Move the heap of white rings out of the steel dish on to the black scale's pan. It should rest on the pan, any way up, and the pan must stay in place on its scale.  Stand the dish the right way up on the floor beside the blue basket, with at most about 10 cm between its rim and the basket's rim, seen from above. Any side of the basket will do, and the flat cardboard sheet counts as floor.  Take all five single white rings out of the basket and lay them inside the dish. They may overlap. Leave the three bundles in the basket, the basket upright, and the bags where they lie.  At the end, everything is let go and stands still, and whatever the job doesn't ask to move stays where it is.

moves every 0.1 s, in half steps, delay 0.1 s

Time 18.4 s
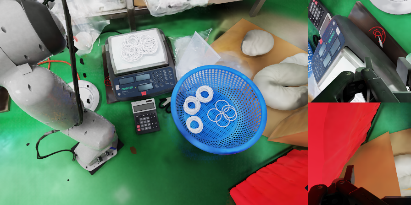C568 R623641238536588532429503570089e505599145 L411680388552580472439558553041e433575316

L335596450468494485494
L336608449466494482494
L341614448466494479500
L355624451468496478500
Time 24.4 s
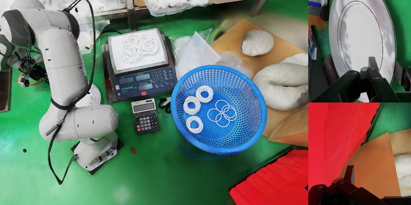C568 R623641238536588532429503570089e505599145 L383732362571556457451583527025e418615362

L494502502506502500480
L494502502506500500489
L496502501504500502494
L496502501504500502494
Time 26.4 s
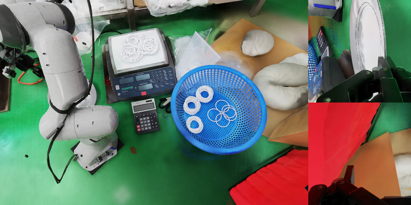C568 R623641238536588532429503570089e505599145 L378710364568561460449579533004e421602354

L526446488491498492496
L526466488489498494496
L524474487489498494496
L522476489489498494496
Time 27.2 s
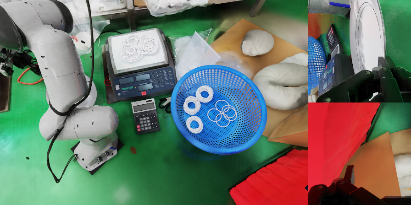C568 R623641238536588532429503570089e505599145 L381703363570558459451582530004e422598351

L500494500
hold
hold
hold
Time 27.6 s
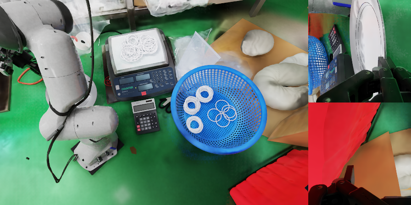C568 R623641238536588532429503570089e505599145 L382702363571557458451582529004e422597350

hold
L508484509500502500496
L517468517500504500496
L544434533500510500496
L563406546501516502496
L594390556500520503496
L613386561501524504496
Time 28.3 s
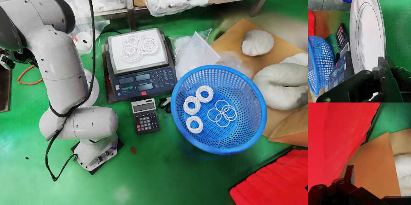C568 R623641238536588532429503570089e505599145 L389693367569556454453583531004e426593347

L634400553503528503496
L647416547503532503496
L661442536503534500496
L670460528502534499496
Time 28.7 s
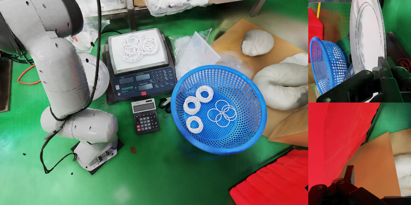C568 R623641238536588532429503570089e505599145 L408677376561557444457582538004e435585338

L676480520502534499496
L676492517500532500496
L676500511503532500496
L678504513504530499496
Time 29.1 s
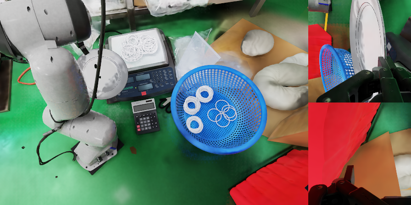C568 R623641238536588532429503570089e505599145 L434672380549556433466583544004e442580332

L680508503506530500496
L681508492507528499496
L678510473506528498496
L676508459506528498496
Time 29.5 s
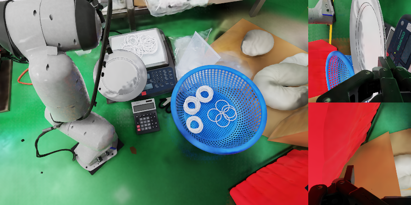C568 R623641238536588532429503570089e505599145 L461672379534556424474583550004e449579328

L669508438505528496496
L663510425505526496496
L654510409505526496496
L649510397506524495496
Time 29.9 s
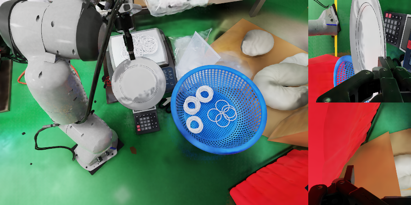C568 R623641238536588532429503570089e505599145 L483671371521556420483583553004e453578324

L639510385506524495496
L632510375503524495496
L617510364503524495496
L607512354503526495496
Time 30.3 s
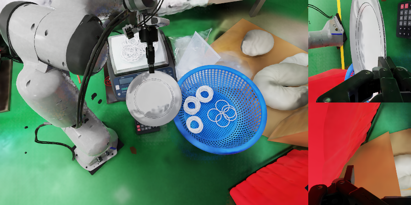C568 R623641238536588532429503570089e505599145 L505671352505556417494583556004e455575316

L589514346503514495496
L575516337506500495496
L553516329506490495496
L532514324508484493496
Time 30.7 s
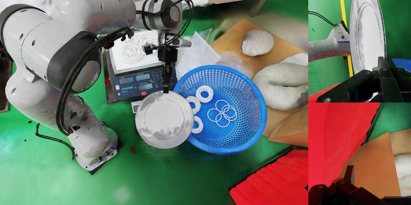C568 R623641238536588532429503570089e505599145 L518672328494557418500582557004e453573308

L516512320506482492496
L503512317506480492496
L496516318508480493496
L494518320508480493496
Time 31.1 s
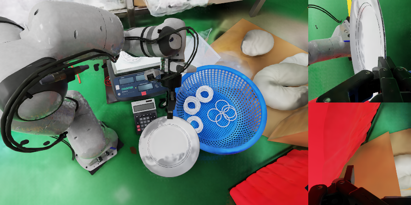C568 R623641238536588532429503570089e505599145 L520674301497558419498581558004e441572296

L497538341510482494496
L501556361513482494496
L509584400517484496496
L515602429520486496496
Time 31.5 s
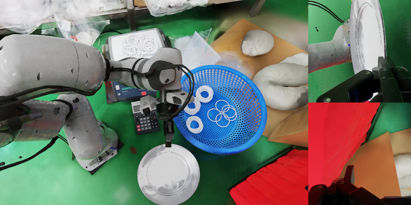C568 R623641238536588532429503570089e505599145 L519678278500561421497579561004e428573286

L521616458520490496496
L525622471520492496496
L529626478519494497496
L530632479517496498496
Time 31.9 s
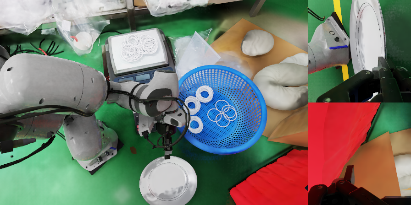C568 R623641238536588532429503570089e505599145 L519696269504571430495570571004e429573285

L528624492526498499496
L522616507533498501496
L519600518539498503496
L517590525544500502495
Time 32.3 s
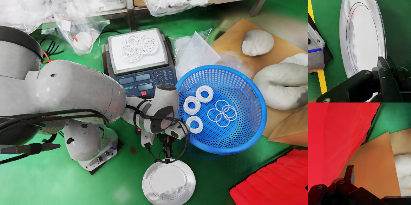C568 R623641238536588532429503570089e505599145 L520713269504581441494559581005e441572287

L514582522542498503494
L509580516541498504493
L503578513538500504492
L501578510536500505491
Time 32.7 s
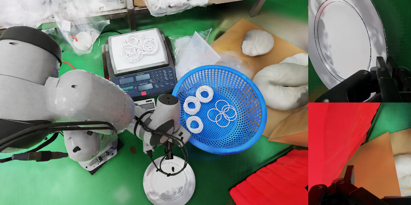C568 R623641238536588532429503570089e505599145 L522722274504591459494541591009e448572288

L500570506529500506491
L500560503524500506490
L500544497514498504490
L505530493508498503490
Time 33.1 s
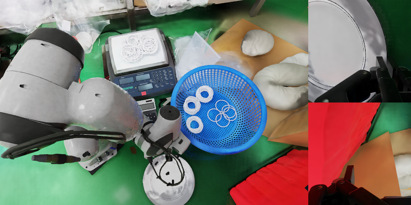C568 R623641238536588532429503570089e505599145 L521730276503596473493527596009e456573288

L505522490
L506516489
L506514489
L506512489
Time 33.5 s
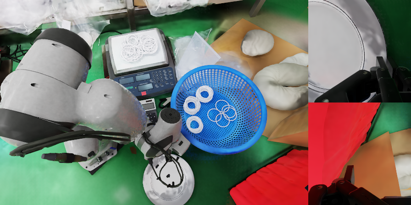C568 R623641238536588532429503570089e505599145 L521732277502597475493525597009e459573289

L506510489
L506508492
L505504496
hold
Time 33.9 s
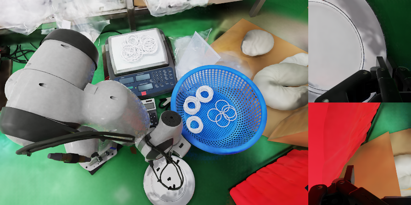C568 R623641238536588532429503570089e505599145 L521733275501597476493524597009e461574289

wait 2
L500498503
L500498503
L500498503
L500498503
L500498503
L500498503
L500498503
L500498503
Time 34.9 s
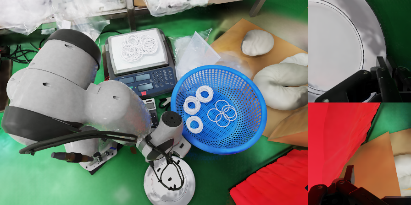C568 R623641238536588532429503570089e505599145 L521733275501597476492524597008e462574289

L500498503
L500498503
L500498503
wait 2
L500496503502502499528
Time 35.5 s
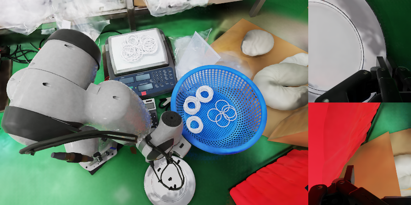C568 R623641238536588532429503570089e505599145 L521733275501597476492524597008e462574289

L500496503502502499528
L500496503500502500527
L497498500500502500518
L496482501498502501509
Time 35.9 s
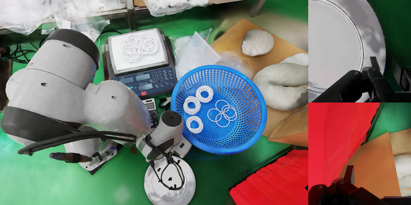C568 R623641238536588532429503570089e505599145 L522733275502597476492524597031e461574289

L494466502
L491438505501502502500
L487418506504502505500
L482384507512502505494
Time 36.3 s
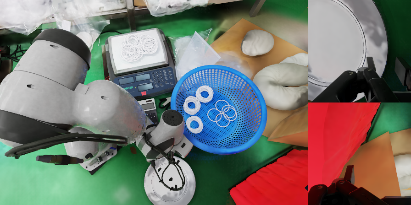C568 R623641238536588532429503570089e505599145 L524730275503597476493524597036e458573288

L479358510522502504494
L483336517532502504490
L488324526539502503494
L520340554537500503492
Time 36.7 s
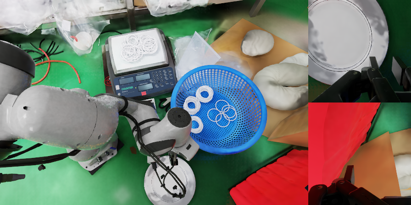C568 R623641238536588532429503570089e505599145 L525709274501599483496517598026e432574280

L553362579534498502500
L586412600524496506500
L611452610514494509500
L627488613503494513500
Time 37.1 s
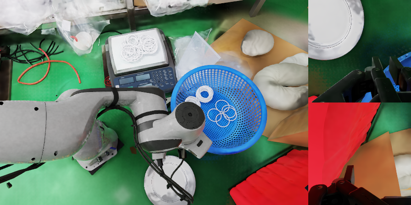C568 R623641238536588532429503570089e505599145 L533688285506600500496500600020e419578273

L638510608497496515500
L648522607495500512500
L658528606494500511500
L663528605494500508500
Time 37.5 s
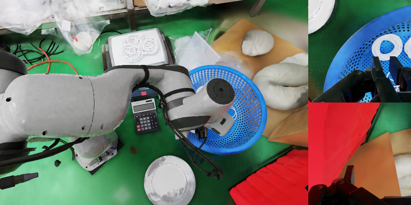C568 R623641238536588532429503570089e505599145 L550685302503600503494497600020e439574279

L664528607492498507500
L665528608494498505500
L664530609494496505500
L651530607492496507500
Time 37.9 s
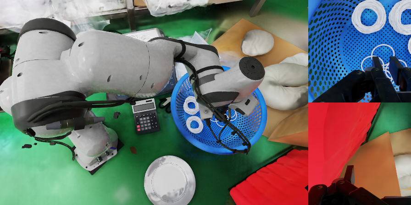C568 R623641238536588532429503570089e505599145 L571685317503600503495497600020e460574296

L640532606494496508500
L618532596494494508500
L599532586495494510500
L572530565498496510500
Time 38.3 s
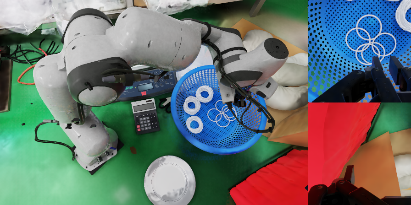C568 R623641238536588532429503570089e505599145 L590686331504600501494499600020e476580310

L553530549498496510500
L533528535499496508500
L519528528501496510500
L508528525502496509500
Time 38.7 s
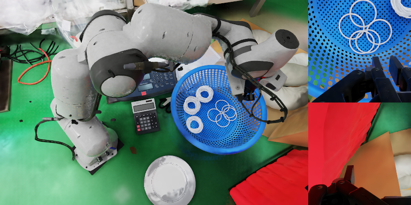C568 R623641238536588532429503570089e505599145 L599686335504600499494501600020e482585316

L503528524502496509500
L498528523502496509500
L496528522502496509500
L496528522502496509500
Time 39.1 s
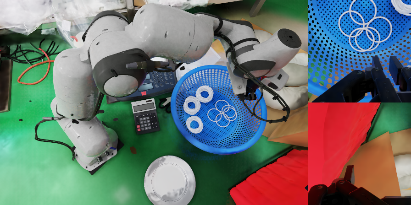C568 R623641238536588532429503570089e505599145 L600686336504600499494501600020e484586317

L496530522502496509500
L497526518501498507500
L501520513
L502510506
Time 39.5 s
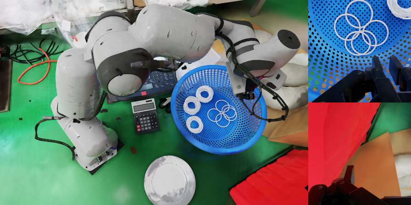C568 R623641238536588532429503570089e505599145 L599689338501600500492500600020e485587318

hold
L499494498
L499492498
L496494498
